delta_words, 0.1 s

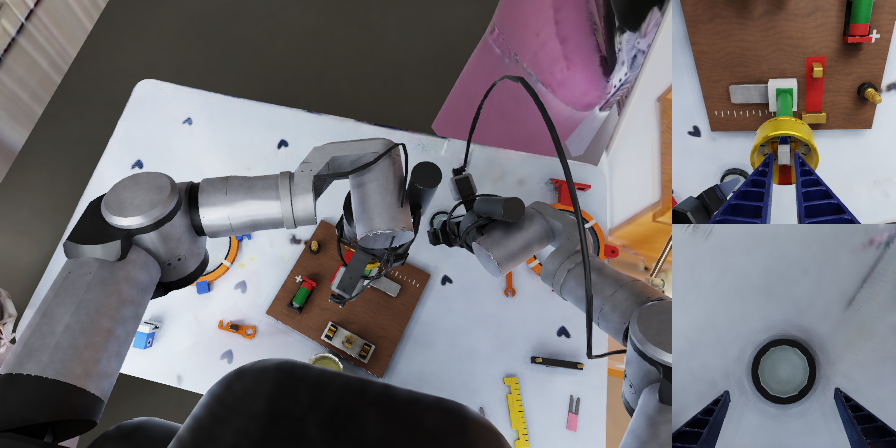R 244 866 341, -14 87 48, 96 0 27, 80. L 60 747 241, 1 100 1, -88 0 48, 18. Camera 915, 0 93 37, 100 0 0

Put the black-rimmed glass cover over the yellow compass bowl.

R right 1 down 11 away 5 cw 1 close 1 L up 6 open 6
